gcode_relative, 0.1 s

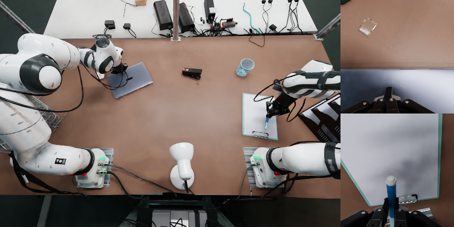R 252 -559 99, -40 17 -90, -38 -92 0, 13. L 627 421 29, 16 8 -98, 45 -89 0, 0. Camera -11 34 933, 32 2 -95, 0 -100 -2

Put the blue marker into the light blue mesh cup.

T1 G91 G1 X1.2 Y0.3 Z0.8 A-0.1 B-0.2 C-0.1 S0.0
T2 G91 G1 X-0.1 Y0.1 Z1.6
